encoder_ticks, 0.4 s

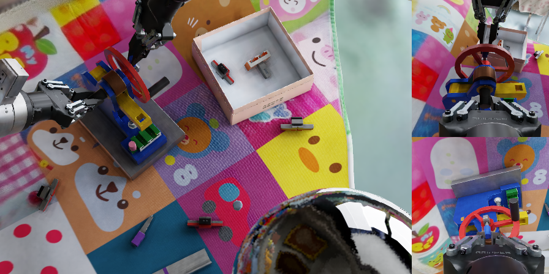R joints -126 -72 73 67 -101 8 57, 573 4 214, -6 53 -84, -100 -7 3, 11. L joints -52 -43 106 -91 -80 8 32, 544 91 180, 22 -68 -70, -95 -32 1, 20. Camera 33 93 1113, 35 -15 -92, -40 -92 0
610,1233,2880,2806,902,2139,2697,11,1454,1562,3251,1008,1133,2142,2408,20

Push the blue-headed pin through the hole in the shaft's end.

606,1233,2880,2807,902,2142,2691,0,1454,1562,3251,1008,1134,2141,2408,0
